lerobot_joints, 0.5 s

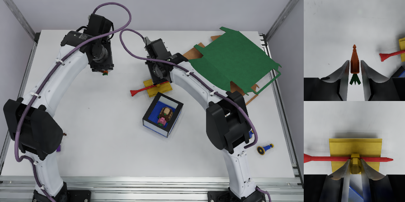R joints 32 132 112 -40 5 9, 462 -29 70, 46 18 -87, 36 -93 -1, 19. L joints -19 118 113 -58 -11 -20, 454 169 159, 47 3 -88, 7 -100 1, 16. Camera 1 -7 860, 42 0 -91, 1 -100 0
{"right_j1.pos": 31.7, "right_j2.pos": 132.4, "right_j3.pos": 112.2, "right_j4.pos": -40.0, "right_j5.pos": 5.1, "right_j6.pos": 9.0, "right_grip.pos": 21, "left_j1.pos": -19.4, "left_j2.pos": 118.4, "left_j3.pos": 113.2, "left_j4.pos": -58.0, "left_j5.pos": -11.0, "left_j6.pos": -20.4, "left_grip.pos": 17}

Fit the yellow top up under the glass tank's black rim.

{"right_j1.pos": 25.4, "right_j2.pos": 127.0, "right_j3.pos": 116.4, "right_j4.pos": -48.6, "right_j5.pos": 4.5, "right_j6.pos": 8.2, "right_grip.pos": 0, "left_j1.pos": -21.4, "left_j2.pos": 117.7, "left_j3.pos": 112.2, "left_j4.pos": -58.1, "left_j5.pos": -12.4, "left_j6.pos": -20.3, "left_grip.pos": 0}
